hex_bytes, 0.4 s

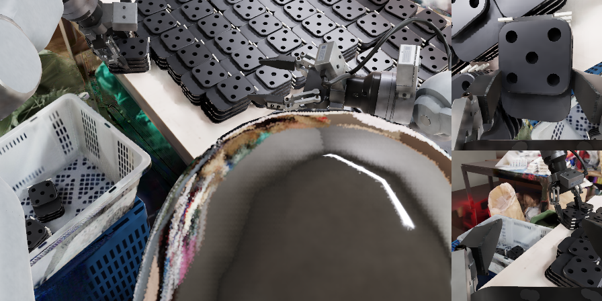R 51 660 612, -96 11 27, 27 0 96, 78. L -202 798 813, 29 92 27, 6 26 -96, 62. Camera 827, 0 81 58, 100 0 0

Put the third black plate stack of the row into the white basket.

80080080080080080034C8038048018037F07FBC90
